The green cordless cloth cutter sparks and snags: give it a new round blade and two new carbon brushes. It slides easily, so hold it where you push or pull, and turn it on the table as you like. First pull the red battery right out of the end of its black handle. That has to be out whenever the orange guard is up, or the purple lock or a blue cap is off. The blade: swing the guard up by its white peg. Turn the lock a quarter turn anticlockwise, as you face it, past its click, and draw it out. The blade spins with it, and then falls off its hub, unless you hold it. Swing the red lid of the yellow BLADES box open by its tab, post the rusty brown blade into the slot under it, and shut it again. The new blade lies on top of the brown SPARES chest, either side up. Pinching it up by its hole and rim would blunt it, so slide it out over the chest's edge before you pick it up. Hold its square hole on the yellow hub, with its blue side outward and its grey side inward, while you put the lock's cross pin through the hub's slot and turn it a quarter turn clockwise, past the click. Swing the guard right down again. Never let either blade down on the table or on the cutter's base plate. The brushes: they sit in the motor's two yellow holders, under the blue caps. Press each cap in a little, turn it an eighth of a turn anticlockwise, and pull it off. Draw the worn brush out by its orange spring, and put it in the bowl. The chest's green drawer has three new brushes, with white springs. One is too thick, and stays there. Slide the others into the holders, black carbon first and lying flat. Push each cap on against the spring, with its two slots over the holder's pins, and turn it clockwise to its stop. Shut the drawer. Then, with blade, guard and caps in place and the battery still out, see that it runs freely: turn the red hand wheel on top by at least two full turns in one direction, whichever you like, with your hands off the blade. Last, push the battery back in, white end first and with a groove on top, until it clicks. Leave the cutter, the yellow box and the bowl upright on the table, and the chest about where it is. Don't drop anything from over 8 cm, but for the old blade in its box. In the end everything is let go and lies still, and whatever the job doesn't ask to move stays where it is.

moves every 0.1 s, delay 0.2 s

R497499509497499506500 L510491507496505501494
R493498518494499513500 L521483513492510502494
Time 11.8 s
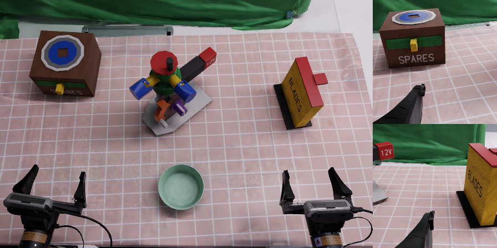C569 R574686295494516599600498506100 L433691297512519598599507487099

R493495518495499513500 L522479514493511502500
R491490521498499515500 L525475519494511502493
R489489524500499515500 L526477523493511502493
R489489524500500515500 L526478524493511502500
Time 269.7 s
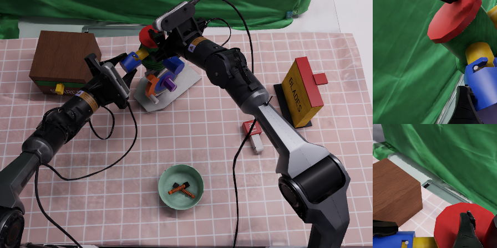C569 R490661374441542569576498565046 L471677360554524581547571448035

R529493477498502499500
R534503479495504497500
R538512478493505495500
R538521478491505494505
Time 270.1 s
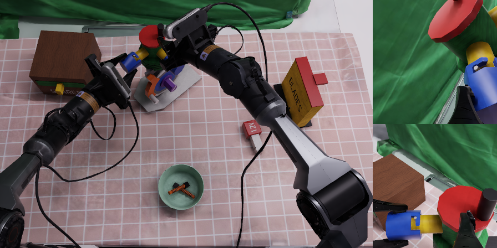C569 R496657366441543569576499565046 L472677360553524582548571448035

R538526479491505494505
R538528479490506494500
R527521486493505496500
R526523487493505496500
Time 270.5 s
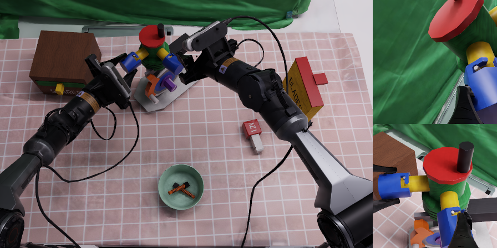C569 R508662358447551568579500562050 L472677360552524582548571448035

R528527487492506495500
R532534485490507495500
R525526489492506496500
R524528491493506496507
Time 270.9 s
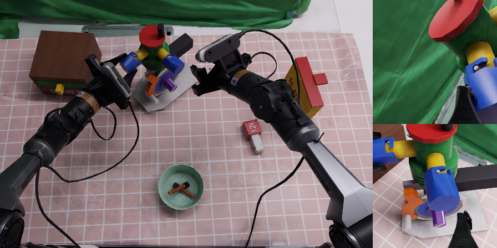C569 R516668353453559566582501558050 L472677360552524582548571448035

R525532491493507496507
R529538489492508496500
R522528493494506497500
R522526493495506498500
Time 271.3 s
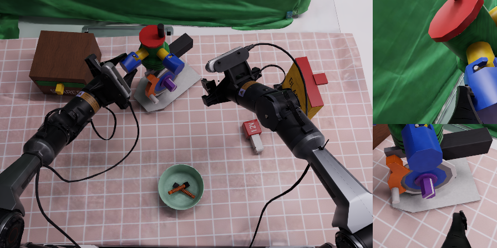C569 R523677349460566563585502552057 L472677360552524582548571448035

R524528492496507497500
R528534489494508496500
R522526492496506497500
R522525491496506497507
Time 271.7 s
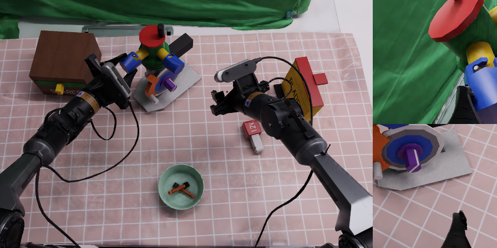C569 R530686346466572560588503547057 L472677360552524582548571448035

R524528490496506497507
R528533487495507497500
R521525490496506498500
R521526490496506497500
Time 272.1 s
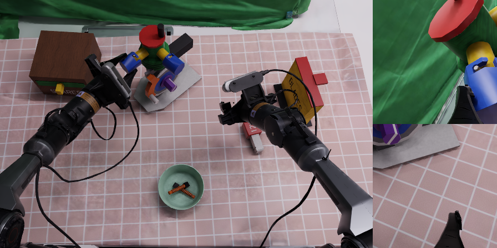C569 R536695342472577558591502541063 L472677360552524582548571448035

R523528489495506497500
R526532488494507496500
R522527490495505497500
R519525491496505497507
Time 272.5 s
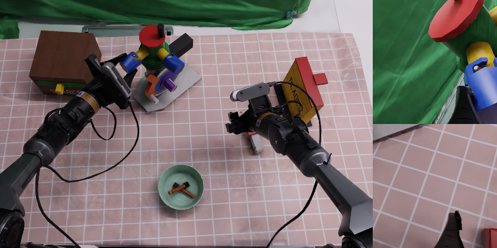C569 R543703338478581555593502536063 L472677360552524582548571448035

R517524492496504498507
R516523492496504498500
R514521493496504498500
R511518493497503498500
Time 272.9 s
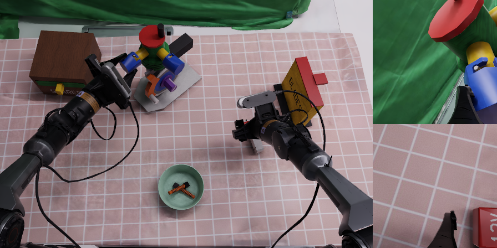C569 R548709335482583552595501531070 L472677360552524582548571448035

R510516494497503498500
R510515494498503499500
R509515495498502499500
R509514495498502499500
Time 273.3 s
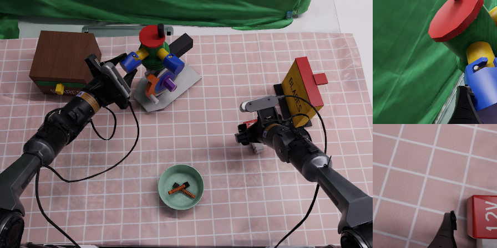C569 R551713333485585551596500529070 L472677360552524582548571448035

R509514495497502499500
R507512495498502499500
R505510496
R504508497
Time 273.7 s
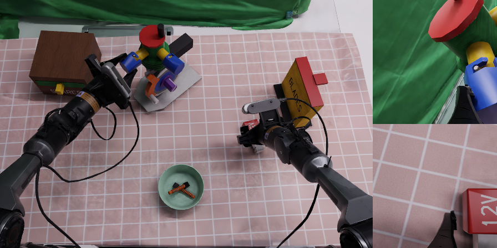C569 R553715333486586550596500527070 L472677360552524582548571448035

R503507497
R503507497
R503507497
R503506497
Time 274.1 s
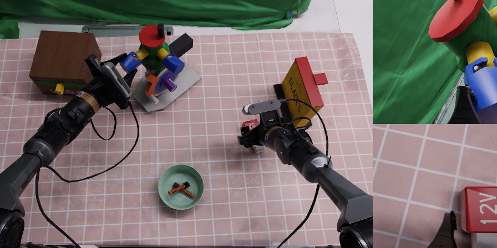C569 R553716333487586550596499527070 L472677360552524582548571448035

R502504498
R501502499
hold
hold
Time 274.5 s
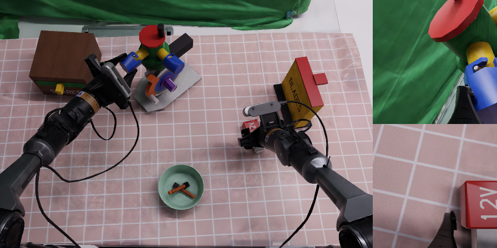C569 R554717332487586549596499527070 L472677360552524582548571448035

hold
R499509506
R497518512
R496523516
R495520517
